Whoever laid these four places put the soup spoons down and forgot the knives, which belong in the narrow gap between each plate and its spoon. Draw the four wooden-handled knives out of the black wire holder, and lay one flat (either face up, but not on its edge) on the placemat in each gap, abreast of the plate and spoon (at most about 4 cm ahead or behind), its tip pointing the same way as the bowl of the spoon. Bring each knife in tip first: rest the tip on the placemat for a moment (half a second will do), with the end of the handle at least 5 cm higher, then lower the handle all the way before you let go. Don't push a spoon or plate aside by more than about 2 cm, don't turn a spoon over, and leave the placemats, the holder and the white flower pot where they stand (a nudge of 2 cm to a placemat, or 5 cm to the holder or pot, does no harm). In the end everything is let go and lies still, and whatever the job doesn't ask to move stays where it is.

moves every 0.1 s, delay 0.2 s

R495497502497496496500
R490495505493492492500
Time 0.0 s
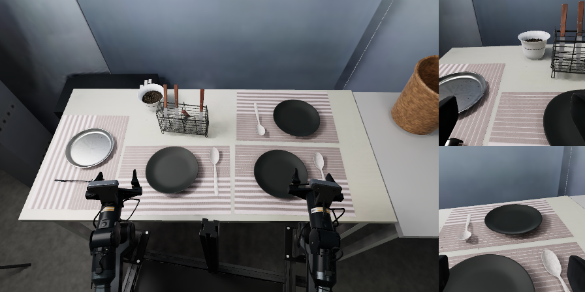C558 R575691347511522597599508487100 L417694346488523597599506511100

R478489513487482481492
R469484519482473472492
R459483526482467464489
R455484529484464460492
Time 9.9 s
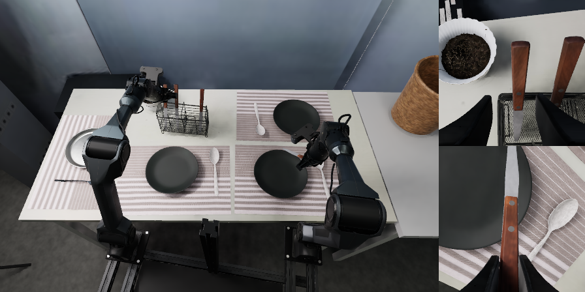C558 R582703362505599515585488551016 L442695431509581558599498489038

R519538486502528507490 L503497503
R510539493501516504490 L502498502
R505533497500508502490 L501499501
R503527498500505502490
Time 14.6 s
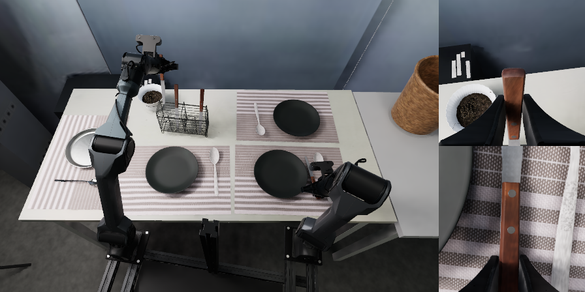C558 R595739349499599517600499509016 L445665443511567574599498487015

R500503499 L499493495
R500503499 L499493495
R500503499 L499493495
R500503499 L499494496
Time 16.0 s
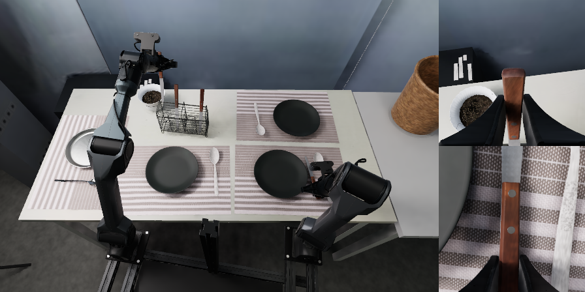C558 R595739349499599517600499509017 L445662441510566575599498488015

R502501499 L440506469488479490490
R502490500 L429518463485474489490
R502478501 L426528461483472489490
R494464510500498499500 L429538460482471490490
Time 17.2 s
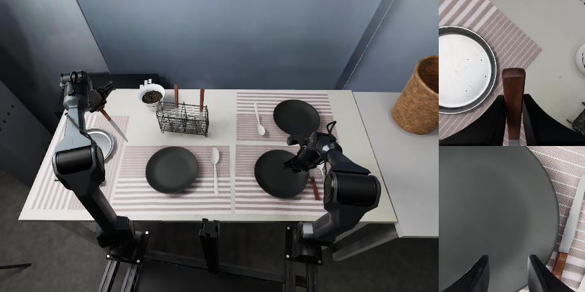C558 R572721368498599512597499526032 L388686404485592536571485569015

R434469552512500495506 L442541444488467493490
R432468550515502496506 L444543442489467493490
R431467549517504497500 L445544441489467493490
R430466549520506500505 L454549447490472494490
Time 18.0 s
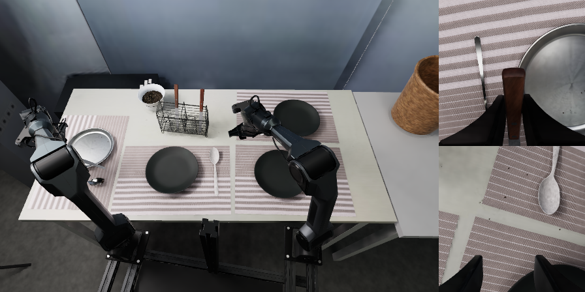C558 R526707398508593536596483522043 L356711369484599504510498599015

R425461542526511513500 L494528498
R427463541527511516500 L494520498
R429464539527511518500 L495516497
R445475538522508516500 L497513496
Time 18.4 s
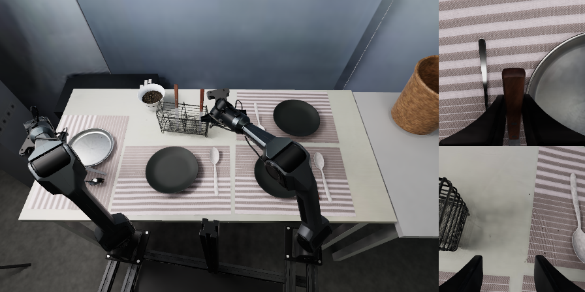C558 R501700412505582558599488508043 L354720368484599503507498600015

R459485537517505513500 L498512496
R477490529511502509500 L498510496
R488491521508501506500 L498510496
R494486513506500505500 L498510496
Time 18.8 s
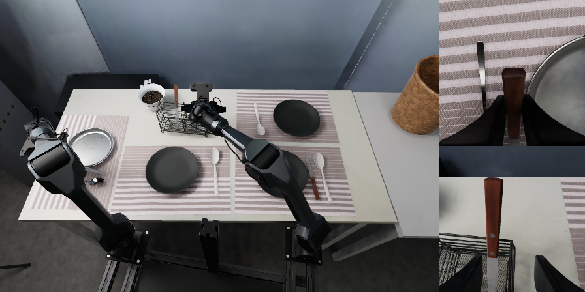C558 R485699422502570571600500498043 L353721368484599503507498600015

R496481510506500504500 L498510496
R496478507506500504500 L499509496
R496478506505499504500 L499507497
R496479505505499504500 L500505498
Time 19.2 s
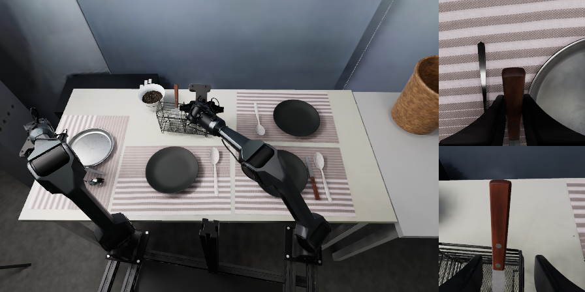C558 R483702426502568573600501497043 L352722368484599503506498600015

R496479505505499504500 L501504498
R497481504504500503500 L502502498
R498484503503500502500 L502501499
R500489501
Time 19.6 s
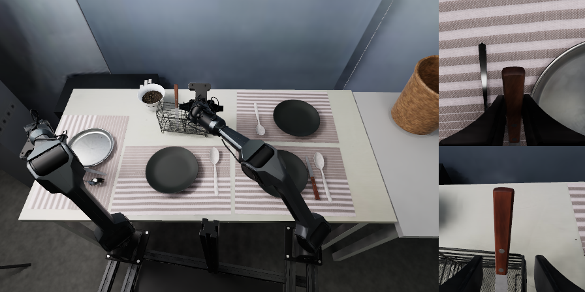C558 R483700427500567574600503497043 L352723367484599502505499600015

R501495500 L500498501
R501498499 L500498501
R501500499 L500498501
L500498501
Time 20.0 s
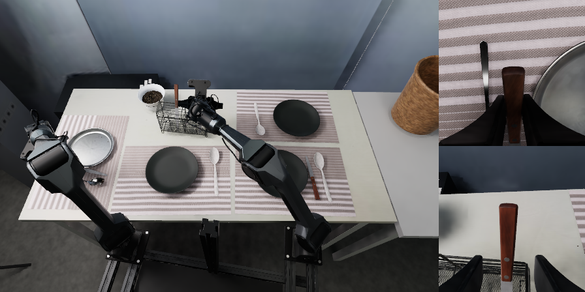C558 R482697427499565576600505498043 L352724367485599502505499600015

hold
hold
hold
hold
hold
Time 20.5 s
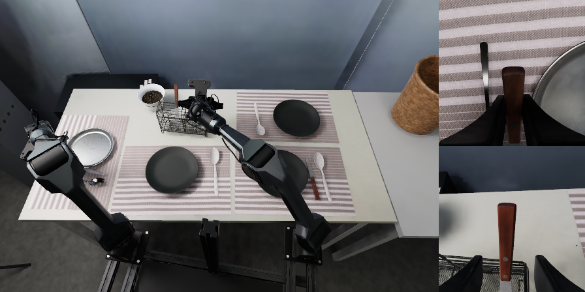C558 R482697427499565576600505497043 L352724367485599502505499600015

R499501504
R499503508 L499500500
R498508515500500500492 L499501500
R499519519499500500492 L499502501500500499490
R500523517498500499490 L498504501
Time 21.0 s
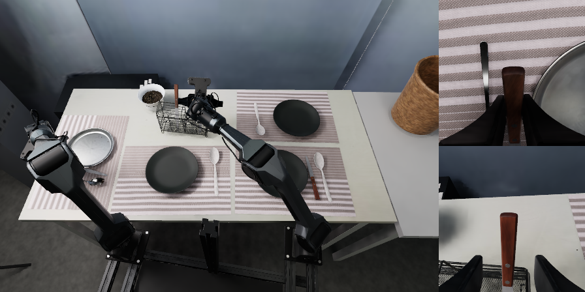C558 R482694429498564577600506497041 L352724367485599502505499600015

R500522513497500499493 L497506500500500497490
R499517507 L496510500500499496490
R499513502 L495513499500499495490
R499511500 L495517498500498494490
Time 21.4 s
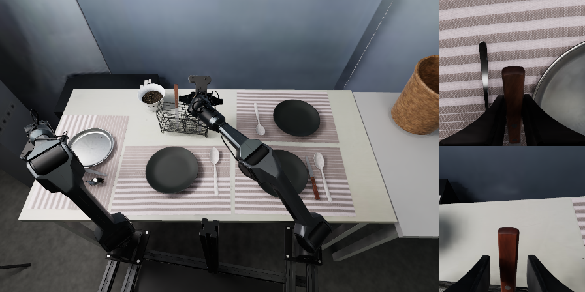C558 R482698434499564577600506496030 L352725367486599501506500600015

R499510500 L495521498500498492490
R499510500 L495524498500498491490
R499510500 L496526498500498490490
R499509500499499499471 L497525498500498491490
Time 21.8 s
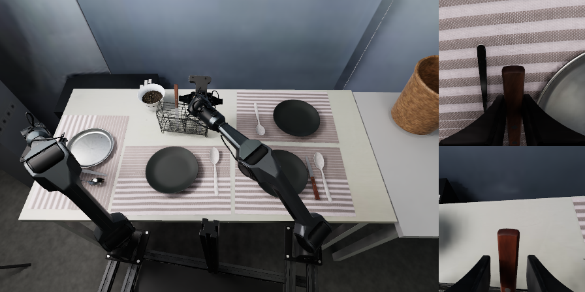C558 R482698434499564577600506497030 L351729366492600501504499600015

R500506500499499499471 L499524498500498491490
R500500500500499500486 L500520498500499493490
R500497501500498500486 L501517499500499495490
R499481502501493503486 L501511500500499497490
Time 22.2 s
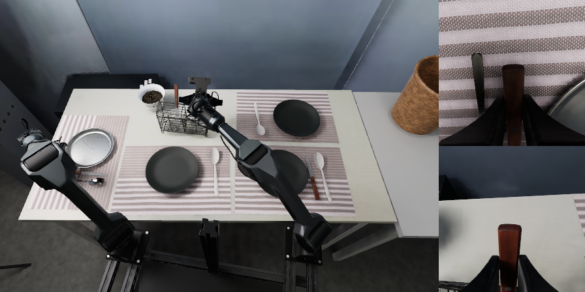C558 R482700434499565576600506497015 L349736366501600501503499600015

R498466502503488506490 L500508500
R498443502505481510490 L500505500
R497424502508477514490 L500504500
R496418502510475515490 L500504500
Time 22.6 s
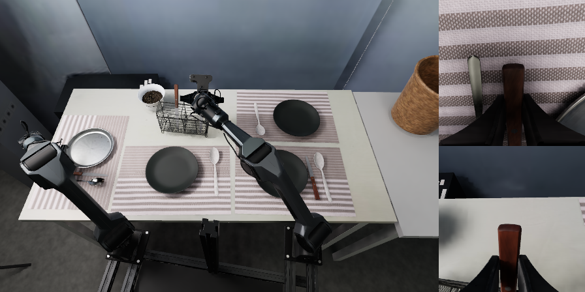C558 R482697435491566575600508505015 L350739366504600500502500600015

R497420501510476515490 L500504500
R497438499509480512490 L500503500
R496450498507484509490 L500503499
R495464498506490507490 L500503499
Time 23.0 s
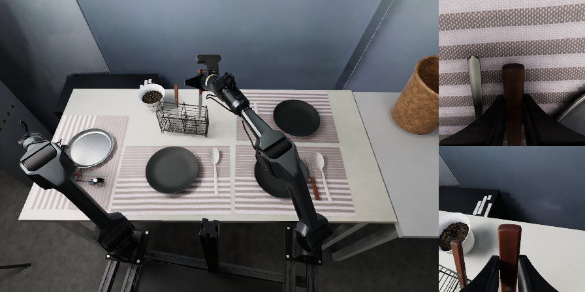C558 R481676437465558573594521528015 L350739366504600500502499600015

R496474497505494504490 L500503499
R497487497502497502490 L500502500
R498489498 L500502500
R499489498
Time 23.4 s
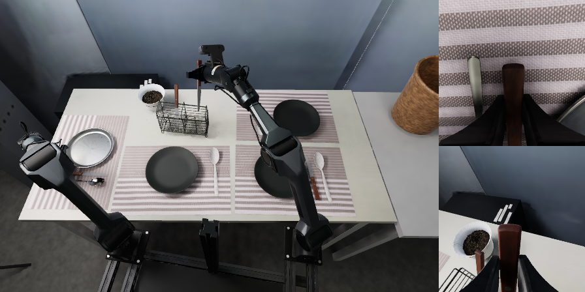C558 R481666437451552570587527542015 L350739366505600501502499600015

R500491499
R500493499
R500494500
R500494500
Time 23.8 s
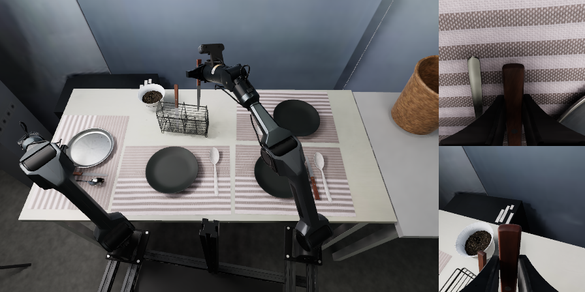C558 R480665436450551570586527543015 L349740366505600501502499600015

R500495499
R500497499
hold
hold
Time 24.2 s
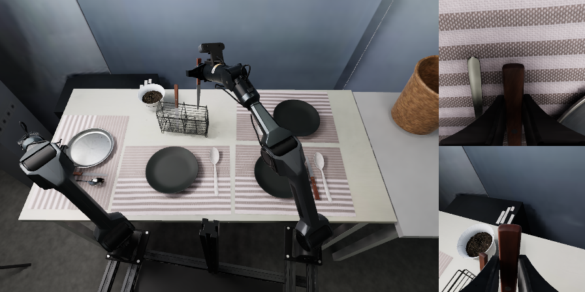C558 R480664437449551570586527543015 L349740366505600501502499600015

hold
hold
hold
hold
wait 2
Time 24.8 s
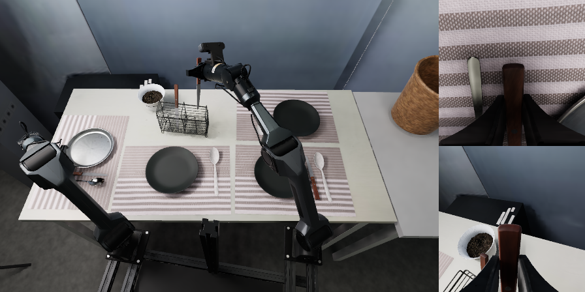C558 R480663436449550570586527543015 L349740366505600501502499600015

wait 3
R510499502499502500490 L501501500500500500514
R520497503497504499490 L500501500500500500512
R544503507493507496490 L500500500500500500508
R563511510489509493490 L501499501
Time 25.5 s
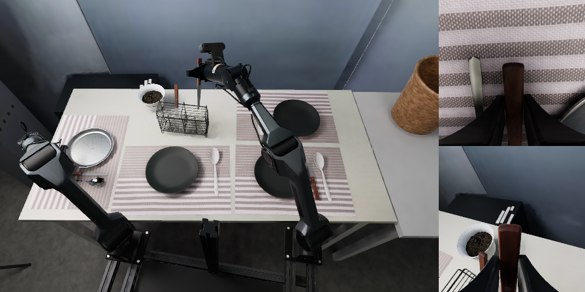C558 R481664436450551570586527543015 L349740365505600501502499600017

R573528512486510488490 L501489501501501501500
R575542512484510485490 L501479501
R572553510483508483490 L505462504503502503500
R572557509483507482490 L508445509504504505500
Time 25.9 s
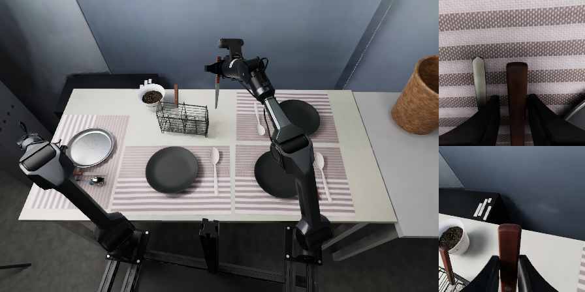C558 R498665440459559570591525533015 L349740365505600501502499600025

R572563509483507482490 L524440522504511505500
R573566508483507483490 L541445534504519505500
R572567506483507485490 L557453543503526505508
R572566505483507487490 L564459546504529505508
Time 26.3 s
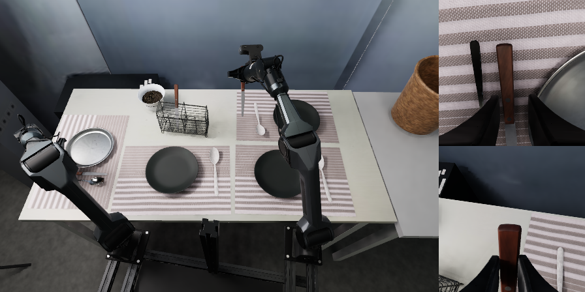C558 R525681444479576561597512520015 L353728369502600503508497600025

R562566503485507490490 L568460545505531506508
R552568501486507493490 L569460543506531507500
R532561499490505495490 L570458541507531508506
R517554500495502497490 L570457538508530508500
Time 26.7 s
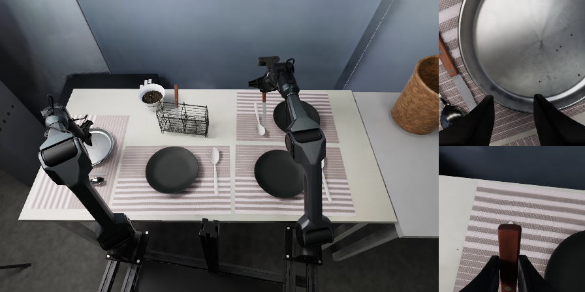C558 R547700446493587549599502510015 L374720385500600506539494592035

R506540502 L571456536510530508505
R502529504 L571455534510530508500
R502519504 L572455533511530508506
R502515503 L573454531512530508505
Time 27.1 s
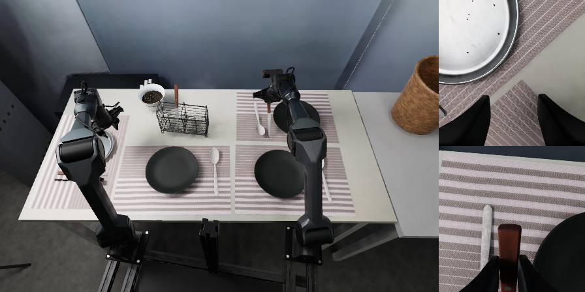C558 R553715446497589545600500507015 L397711399496599514568492573042

R502512501 L574454528513530507500
R502510500 L574453525514529507500
R502508500 L574454525515528508500
R502508500 L574456526515527509500
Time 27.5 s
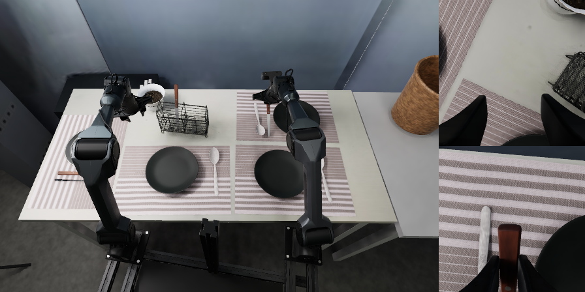C558 R553717447497589545600500508015 L421701411496596526589491544047

R502507500 L570464532515525510500
R502507500 L565472537515523511500
R502506500 L547486533512517510500
R501506499 L531496528509512508500
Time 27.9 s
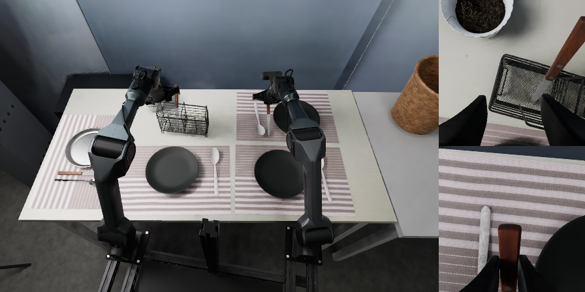C558 R553718447497589545600500508015 L446691423498591542599496514047

R501506499 L513496518506506504500
R501505499 L504492511505502502500
R501505499 L501486505504501500500
R501504499 L501482502504501500500
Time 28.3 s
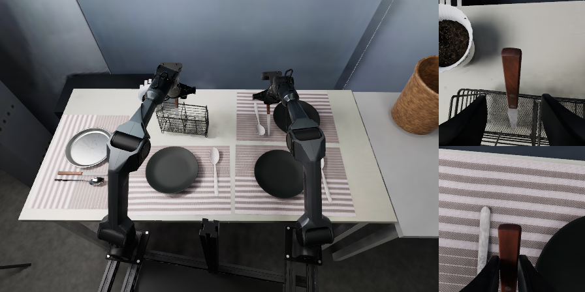C558 R553718447497589545600500508015 L456695432497588547600503500047

R501503498 L501482501504501500500
R500502498 L500483500504500500500
R500501499 L500484500504500500500
R500501499 L500485500503500500500
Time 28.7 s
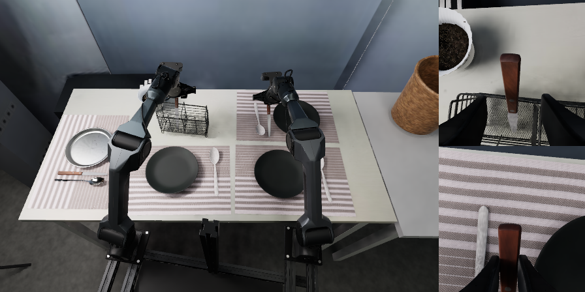C558 R553719448498589545600499508015 L456695433497588548600504500047

L501486499503501499500
L501489499
L500494499
hold
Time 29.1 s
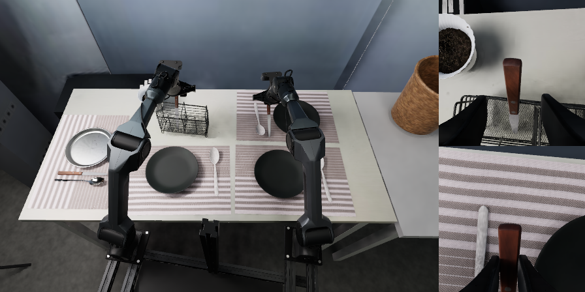C558 R553719448498589545600499508015 L456692433497587550600504500047

L501502499
L501502499
L501502500
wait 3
R500501501 L500504502
R499502501 L499508504
R499505504499500500490 L499515508500499500487
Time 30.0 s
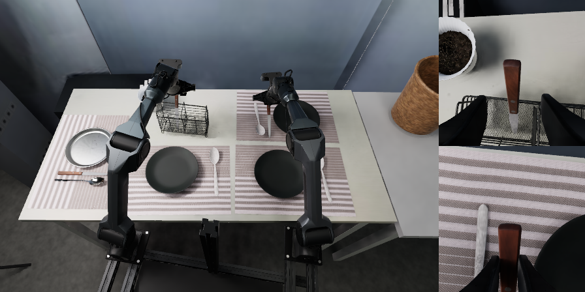C558 R553719447498590544600499508015 L456691433497586551600503499047

R499509506 L498522511499499501487
R499512507 L497524511499499501487
R498514508499500501490 L496523510498499501493
R498517509 L495515508
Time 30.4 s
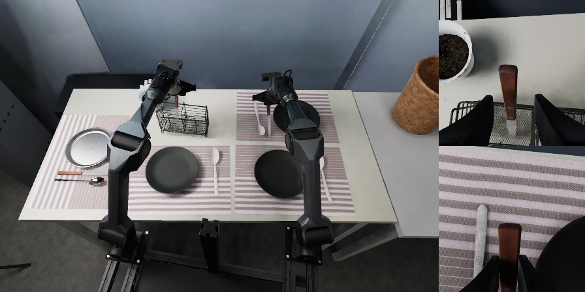C558 R553721448498590543600499508015 L457694435498586551600503499034

R498519509498500500490 L494510506
R498522509 L494504505
R498523509498500501490 L494502504
R497523508498500501490 L494502504
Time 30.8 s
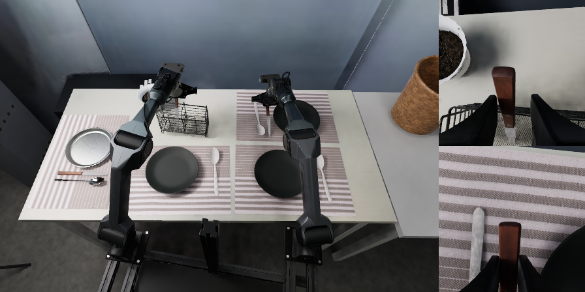C558 R553725450498591542600499508015 L457698436498587550600503498029

R497523506498499501490 L494503503
R497520504 L496503503500499500471
R497517504499499501490 L497502501500499500471
R498514504 L499498501501500500485
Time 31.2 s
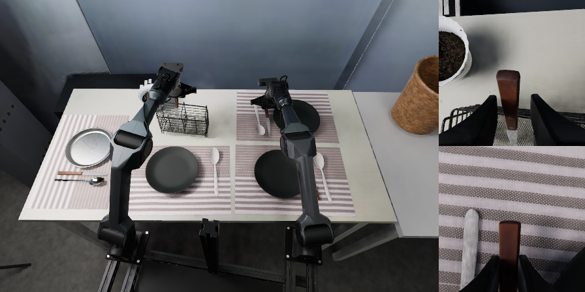C558 R553734452498592539600499508015 L456698437497587550600503499022

R498511504 L500495501501500500486
R498508503 L500479502503503499486
R498506504 L501462503505505497490
R498506503 L501443499509510495490
